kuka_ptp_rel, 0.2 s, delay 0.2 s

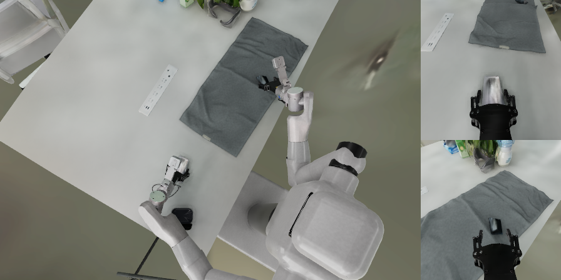R joints 6 -11 49 -118 -36 68 32, 339 -542 90, 53 -46 -71, -67 -75 -1, 70. L joints -44 19 43 -61 3 22 -67, 509 12 21, 8 -67 -74, -99 -12 0, 69. Camera 301 92 1246, 12 -21 -97, -88 -48 0

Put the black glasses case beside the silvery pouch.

L: PTP_REL {A1 -2.77, A2 3.34, A3 -0.06, A4 -4.12, A5 -0.33, A6 1.68, A7 -5.40}
L: GRIP(70.0)
